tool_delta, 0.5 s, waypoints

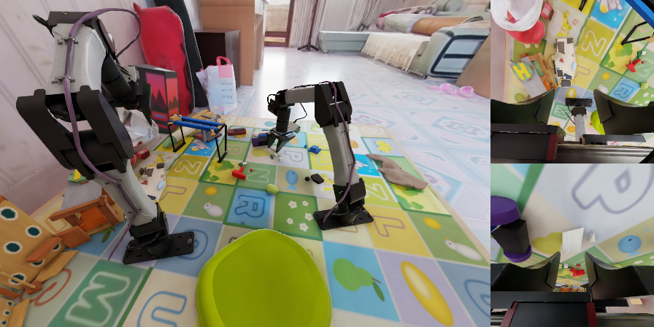R 147 496 736, 0 100 -2, 58 -2 -81, 53. L -351 251 517, -10 89 44, 98 1 20, 87. Camera 550, 0 63 78, 100 0 0

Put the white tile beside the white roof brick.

R388482467501500513488 L500500500
